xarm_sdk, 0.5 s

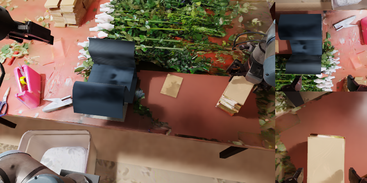R 477 -288 126, 0 0 -100, 46 89 0, 88. L 375 360 429, 48 -1 -88, 2 100 0, 87. Camera 71 2 757, 46 16 -87, 16 -98 -9
right.set_servo_cartesian([476.9, -287.9, 125.7, 179.8, -0.1, 152.6])
right.set_gripper_position(850)
left.set_servo_cartesian([375.4, 360.1, 429.1, -179.9, 28.5, 178.7])
left.set_gripper_position(847)

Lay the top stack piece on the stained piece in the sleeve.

right.set_servo_cartesian([476.5, -287.5, 119.9, 179.8, 0.0, 152.5])
